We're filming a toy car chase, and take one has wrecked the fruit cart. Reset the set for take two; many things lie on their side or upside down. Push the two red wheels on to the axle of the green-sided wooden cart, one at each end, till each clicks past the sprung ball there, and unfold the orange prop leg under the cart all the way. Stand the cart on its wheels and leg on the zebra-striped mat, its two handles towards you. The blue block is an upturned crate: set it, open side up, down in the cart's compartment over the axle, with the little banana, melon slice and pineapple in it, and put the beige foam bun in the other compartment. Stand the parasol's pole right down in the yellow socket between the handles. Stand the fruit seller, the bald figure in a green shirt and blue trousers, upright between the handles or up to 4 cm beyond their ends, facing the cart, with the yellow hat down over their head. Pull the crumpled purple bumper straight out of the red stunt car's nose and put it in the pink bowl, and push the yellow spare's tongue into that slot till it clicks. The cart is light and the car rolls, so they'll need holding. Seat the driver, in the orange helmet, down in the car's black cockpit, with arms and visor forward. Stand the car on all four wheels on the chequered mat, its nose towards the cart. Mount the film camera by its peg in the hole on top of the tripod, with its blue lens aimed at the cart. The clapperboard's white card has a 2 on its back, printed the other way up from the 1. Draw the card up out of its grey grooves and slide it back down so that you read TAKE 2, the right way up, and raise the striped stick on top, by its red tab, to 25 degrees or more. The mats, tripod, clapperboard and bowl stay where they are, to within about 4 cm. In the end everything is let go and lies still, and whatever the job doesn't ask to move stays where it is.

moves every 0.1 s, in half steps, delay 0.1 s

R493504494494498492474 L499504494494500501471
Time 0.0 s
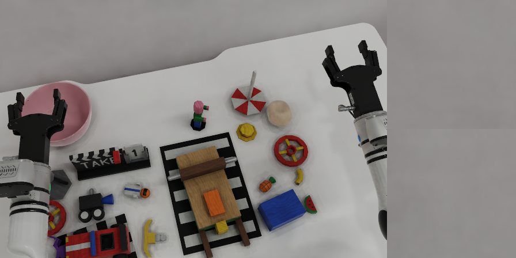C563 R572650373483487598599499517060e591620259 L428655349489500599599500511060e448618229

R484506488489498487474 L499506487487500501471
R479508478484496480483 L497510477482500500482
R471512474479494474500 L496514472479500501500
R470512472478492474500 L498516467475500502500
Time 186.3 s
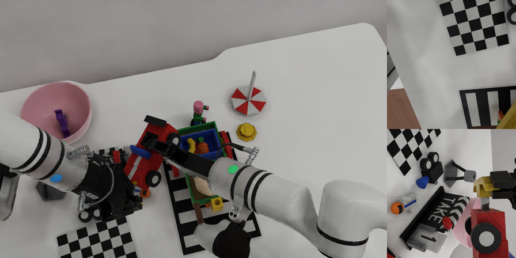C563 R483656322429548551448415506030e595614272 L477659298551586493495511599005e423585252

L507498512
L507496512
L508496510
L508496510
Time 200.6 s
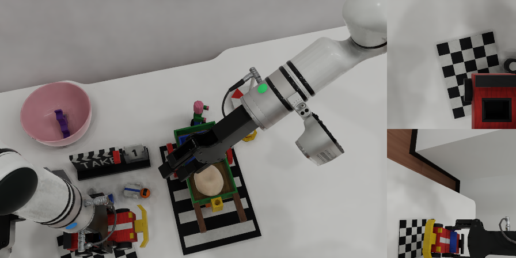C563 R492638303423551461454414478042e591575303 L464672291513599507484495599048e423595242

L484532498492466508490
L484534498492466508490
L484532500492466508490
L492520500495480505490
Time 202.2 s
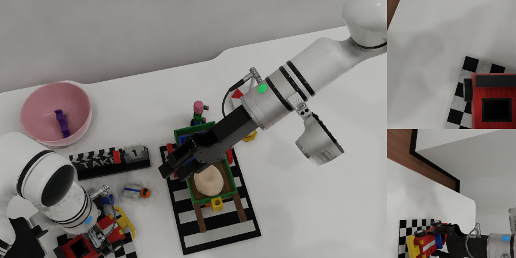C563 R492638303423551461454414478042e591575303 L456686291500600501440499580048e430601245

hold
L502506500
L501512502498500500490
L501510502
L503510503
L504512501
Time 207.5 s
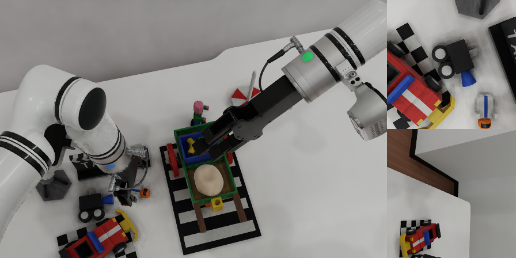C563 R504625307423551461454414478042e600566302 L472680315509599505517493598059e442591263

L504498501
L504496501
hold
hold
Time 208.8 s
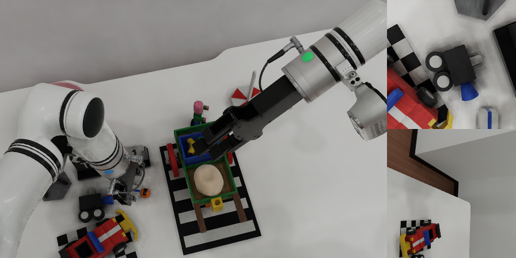C563 R504625307423551461454414478042e600566302 L470691316510599506516493598046e446594263

L504524501
L502520500
L502512500
L504510501
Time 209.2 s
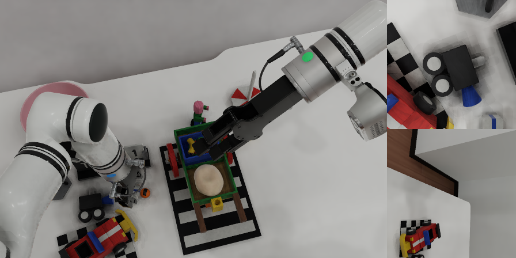C563 R504625307423551461454414478042e600566302 L470695317509599506516493598046e449595263

L504512501
L504516501
L504514501
L504506501
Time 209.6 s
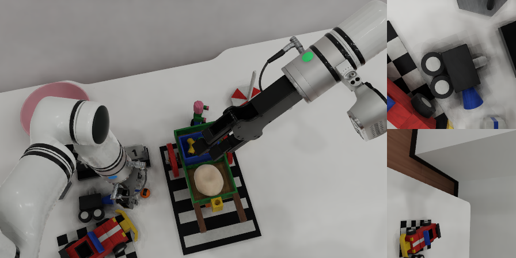C563 R504625307423551461454414478042e600566302 L470697317510599506516493598046e451595264

hold
hold
hold
L502502500502500500460
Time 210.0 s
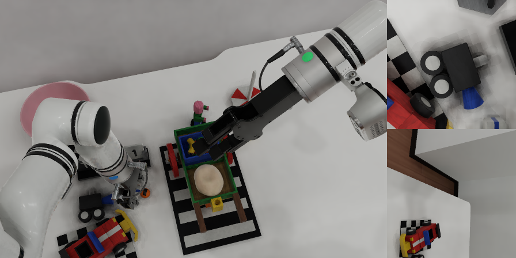C563 R504625307423551461454414478042e600566302 L470698317510599506516493598046e452595264

L502502500502500500460
L497502497500502502467
L495502497500500502469
L497502497500500500469
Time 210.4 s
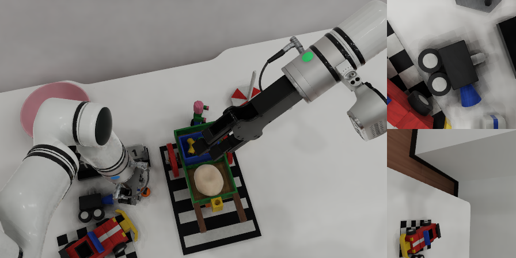C563 R504625307423551461454414478042e600566302 L471697317510599506516492598032e452595264

L497502497500500500469
L497502497
L497502497
L497502497
L497502497
L497502497
L497502497
L497502497
L497502497
R493508504500500500487 L497478497
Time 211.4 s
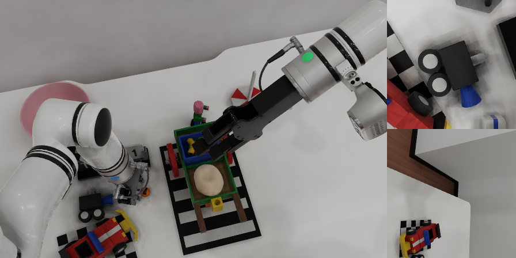C563 R504625307423551461454414478042e600566302 L471697317510599507517492598032e451595263

R484516508500500500487 L497452497
R472526512500498500492 L501434496502512499490
R470534515 L505430489505522495490
R470534515 L507440481508530494490
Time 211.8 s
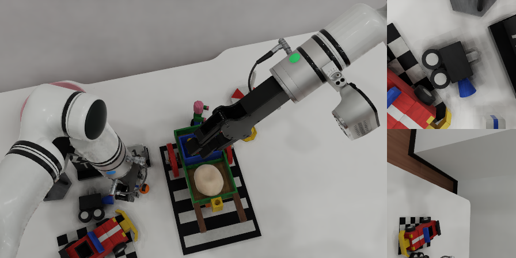C563 R499630309423550460455414478030e594570303 L472686316512599507523490597032e443594261

R472532514 L508448477510534492490
R477524509 L510452476512534493490
R484520508 L511452474512534493490
R493512504 L512450476513534491490
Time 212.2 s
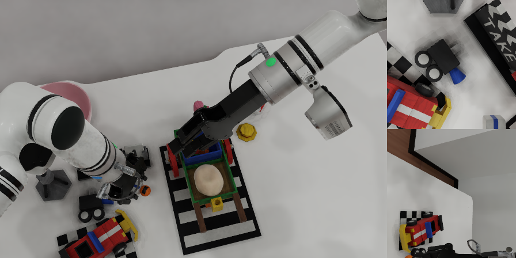C563 R494634311423550460455414478030e587574304 L474677311519598510544482588032e433593256

R500506502 L510450476513534491490
L508450475514532493490
L510450476516532494490
L512452476516534494490
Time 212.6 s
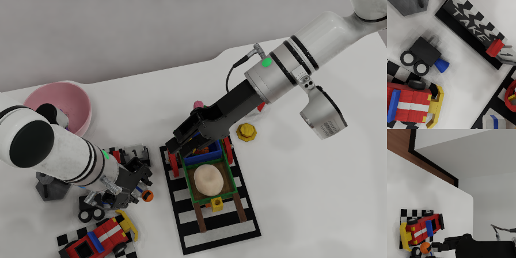C563 R493635312423550460455414478030e585575304 L476667306527595514563471572032e425591250

L512452476516534494490
L510450476518532494490
L510450476518530494490
L512452478517530496490
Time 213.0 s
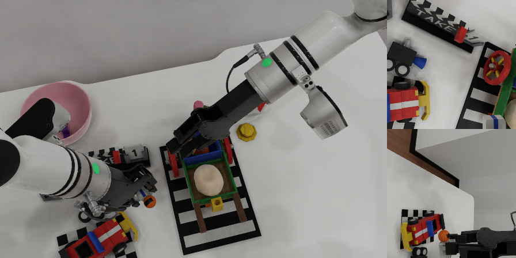C563 R494635312423551460454414478030e585575304 L479657301535592518577461551032e419588245

L511458482517526496490
L507470487513518497490
L505476487509514498490
L507476489509514498490
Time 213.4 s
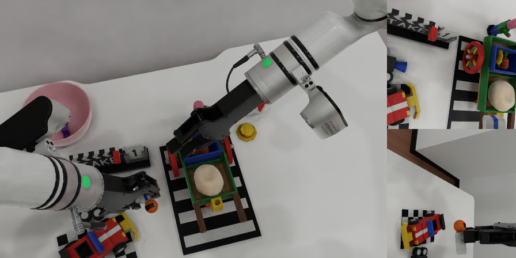C563 R494635312424551460454414478030e585575304 L481650298541589520583455533032e415586240

L504478491509512498490
L502482492509510498490
L501486494506508499490
L503488495504508499490
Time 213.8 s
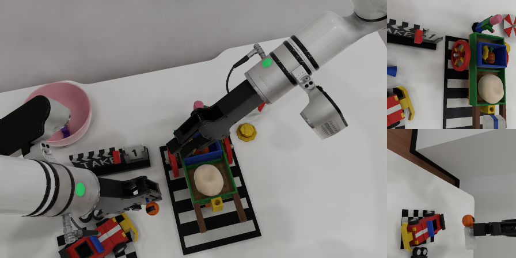C563 R494635312424551460454414478030e585575304 L482646296544587522585452522032e414585238

L503486495506508499490
L503486495506508499490
L503490497504506499490
L500494498
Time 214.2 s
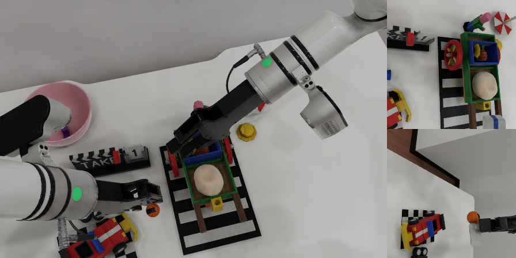C563 R494635312424551460454414478030e585575304 L483644295545586522586451516032e413585237

hold
hold
hold
R487512486501498504500
R474524473502496509500
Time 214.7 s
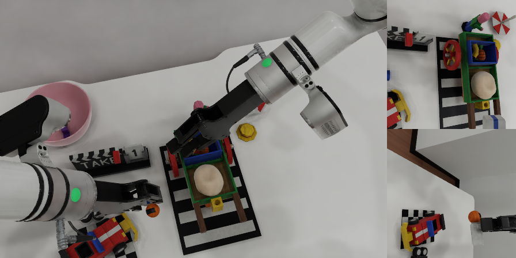C563 R493635311423551460455414477030e584575304 L483644295546586522586451516032e413585236

R466528463501494513500
R466524469500496510500
R473520477498498508500
R477514486
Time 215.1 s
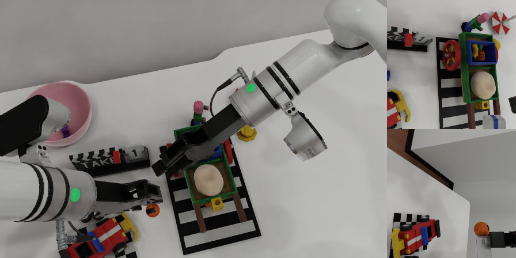C563 R487641304422545457462411474030e581581302 L483644295546586522586451516032e413585236

R480512489
R482508491
R483506492
R489504495
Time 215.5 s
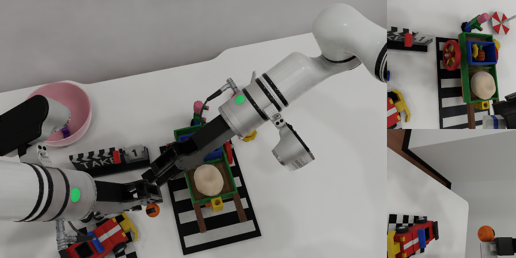C563 R484643303421545457463411475030e579584301 L483644295546586522586451516032e413585236

R491504496
R489506495
R487506495
R489506495
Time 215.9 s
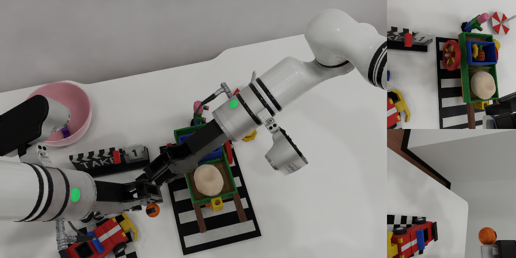C563 R481644301421544457463410475030e577584301 L483644295546586522586451516032e413585236

R494504499
hold
hold
hold
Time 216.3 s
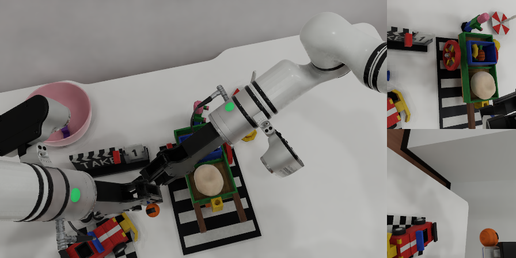C563 R480645301421544457463410475030e577585301 L483644295546586522586451516032e413585236

R500500500500500500470
R500500500500500500470
R500500500500500500482
R500500500500500500485
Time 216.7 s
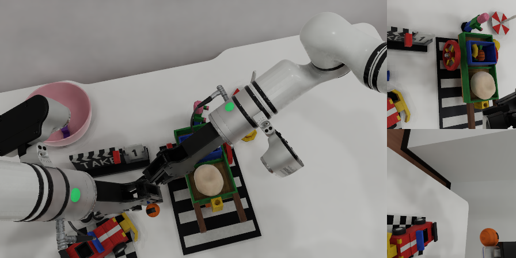C563 R480645301421544457463410475015e577585301 L483644295546586522586451516032e413585236

R500500500500500500485
R500500500500500500485
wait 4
L500500500500500500514
L500500500500500500513
L500500500500500500511
hold
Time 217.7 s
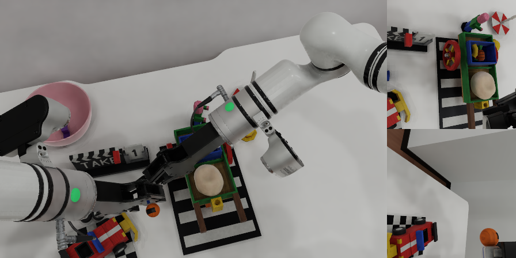C563 R480645301421544457463411475015e577585301 L483644295546586522586451516043e412584236

hold
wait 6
L491480496
L480462491
L470456487503504503500
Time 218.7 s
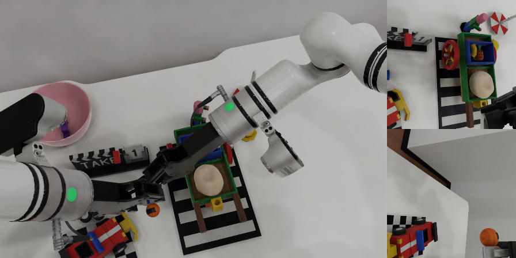C563 R480645301421544457463411475015e577585301 L482641294546586522585450516043e412583235

L469460484507510504500
L477486484513518505500
L484510488517524508500
R500502498496508499490 L490518489518526509500
